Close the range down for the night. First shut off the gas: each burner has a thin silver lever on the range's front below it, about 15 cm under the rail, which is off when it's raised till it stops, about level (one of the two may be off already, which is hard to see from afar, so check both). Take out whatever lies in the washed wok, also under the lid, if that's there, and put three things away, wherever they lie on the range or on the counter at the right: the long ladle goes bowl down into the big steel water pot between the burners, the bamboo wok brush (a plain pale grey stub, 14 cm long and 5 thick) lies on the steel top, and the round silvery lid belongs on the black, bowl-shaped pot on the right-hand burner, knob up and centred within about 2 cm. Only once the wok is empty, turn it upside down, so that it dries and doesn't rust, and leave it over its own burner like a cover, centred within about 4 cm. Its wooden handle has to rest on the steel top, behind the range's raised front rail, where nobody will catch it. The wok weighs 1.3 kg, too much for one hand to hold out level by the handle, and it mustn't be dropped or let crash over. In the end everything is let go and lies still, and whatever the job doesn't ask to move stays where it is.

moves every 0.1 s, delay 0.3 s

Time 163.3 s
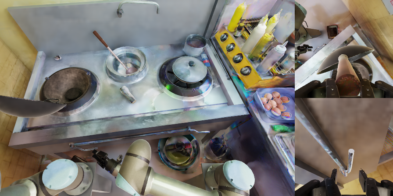C559 R419766309414500551480591465044 L350596329501599512415495553036

L501491500
L501497500
hold
hold
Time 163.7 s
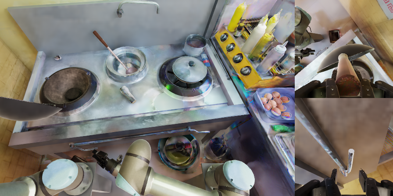C559 R419766309414500551480591465044 L350590329500600506416497554036

hold
hold
hold
L505507507498500499490
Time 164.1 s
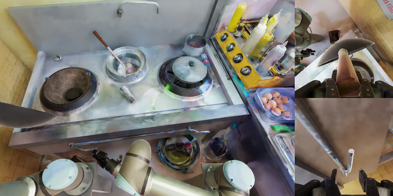C559 R419766309414500551480591465044 L350590329500600506416497554036

L514521518496500498490
L519528522495500498490
L513519514497500499490
L504506504
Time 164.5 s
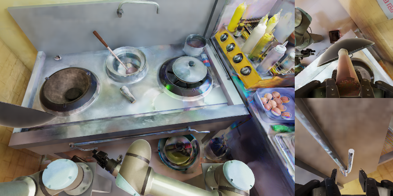C559 R419766309414500551480591465044 L351591330501600505416498554036

hold
hold
hold
hold
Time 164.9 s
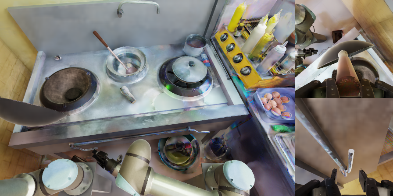C559 R419766309414500551480591465044 L355597335502600501416501554036

L500501511500499499490
L500501543502498496490
L502503588505496492490
L507509629508494488490
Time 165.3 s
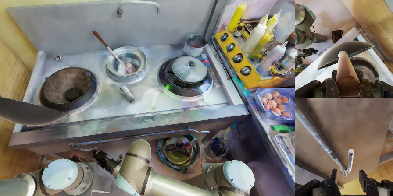C559 R419766309414500551480591465044 L355597335502600501416501554036

L515519654509493485490
L512515607506496490490
L517521607505496489490
L524528612504496488490
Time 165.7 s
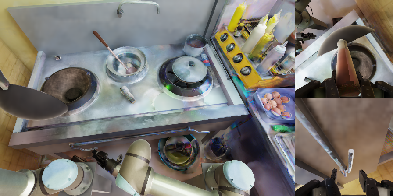C559 R419766309414500551480591465044 L357599367512599507413507549037

L522525601504497489490
L523526583503498490490
L522524569503498491490
L524526572503497491490
